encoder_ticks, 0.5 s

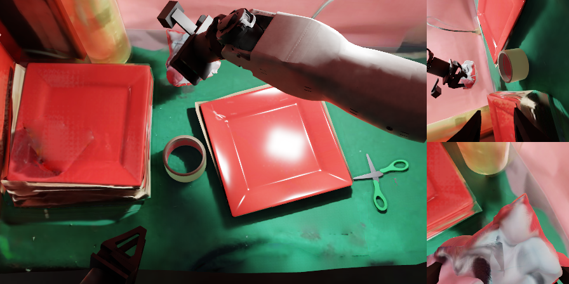R joints -65 -27 86 84 -67 -44 0, 650 92 119, 32 49 -81, 85 -53 1, 75. L joints -37 79 -29 -140 -49 31 -8, 284 172 143, 77 -50 -40, -31 25 -92, 31. Camera 166 49 946, 34 -1 -94, -3 -100 0
1311,1746,3030,3002,1283,1545,2047,75,1624,2942,1718,459,1487,2397,1958,31

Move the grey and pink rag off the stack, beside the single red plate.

1327,1748,3075,2953,1272,1604,2037,70,1623,2942,1717,459,1491,2395,1959,31
